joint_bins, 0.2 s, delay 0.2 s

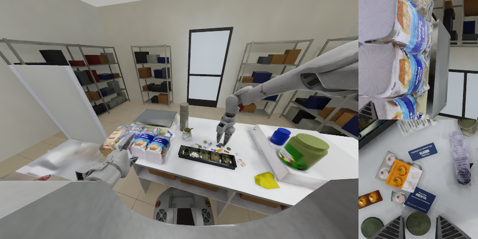R joints 23 -38 -144 -77 19 13 53, 301 -283 15, 0 0 -100, 78 63 0, 37. L joints 153 -18 -12 -163 -97 21 25, 121 251 187, 93 -1 -36, 36 1 93, 119. Base. Camera -227 25 568, 84 0 -54, 0 -100 -1

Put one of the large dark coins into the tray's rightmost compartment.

129 128 128 126 128 127 128 81 128 128 128 128 128 128 128 253 128 128 128
